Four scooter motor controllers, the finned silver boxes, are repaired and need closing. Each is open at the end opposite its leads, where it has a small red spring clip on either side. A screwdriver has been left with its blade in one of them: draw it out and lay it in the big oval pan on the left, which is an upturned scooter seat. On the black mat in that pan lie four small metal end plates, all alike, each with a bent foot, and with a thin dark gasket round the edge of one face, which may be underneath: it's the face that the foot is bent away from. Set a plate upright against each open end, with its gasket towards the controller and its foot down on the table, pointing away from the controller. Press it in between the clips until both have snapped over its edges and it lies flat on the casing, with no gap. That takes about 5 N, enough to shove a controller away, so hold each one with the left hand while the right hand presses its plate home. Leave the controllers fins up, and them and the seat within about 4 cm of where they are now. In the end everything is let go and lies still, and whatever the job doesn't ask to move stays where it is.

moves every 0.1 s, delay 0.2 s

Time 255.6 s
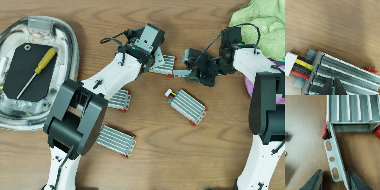C571 R540725343437577511519502598026 L512716355520586547592467523003

L498510497
L499510498
L499510498
R500498501500496499500 L499510498
R499498502500493499500 L499510498
R499496508501487499500 L498510498
R498496517504482500500 L499510498
R497499519506482500500 L498510498
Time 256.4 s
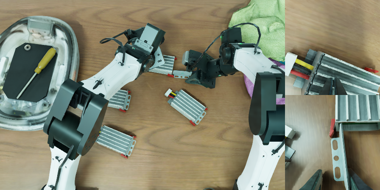C571 R540724341437577506516505599026 L512716355520586547592467523003

R497501516506483500500 L498510498
R498501513506488501500 L499510498
R498502512506492501500 L499510498
R498503509504496500500 L499510498
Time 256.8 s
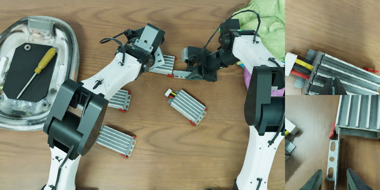C571 R540723343437577496501505600026 L512716355520586547592467523003

R498503508502498500500 L499510498
R498503508501498500495 L499510498
R498503508501499500495 L499510498
R498503505501499500494 L498510498
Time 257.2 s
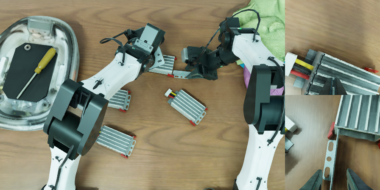C571 R540723344437577496497502600025 L512716355520586547592467523003

R498501502500499500494 L498510498
R499500502500499500494 L499510498
R499500501500500500494 L499510498
R499501500500500500494 L499510498
